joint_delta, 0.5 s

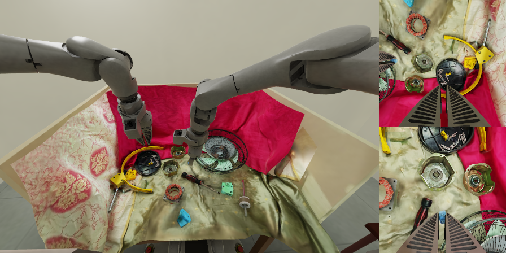R joints 33 -16 -118 -94 86 -56 4, 374 18 79, 20 11 -97, 97 -17 18, 12. L joints -51 63 121 -119 12 -24 -70, 360 215 225, 28 1 -96, -17 99 -3, 10. Base. Camera -118 25 614, 84 0 -54, -1 -100 0

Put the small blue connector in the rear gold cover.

R476565501626460519551494 L500500500500500500500501 B500500500
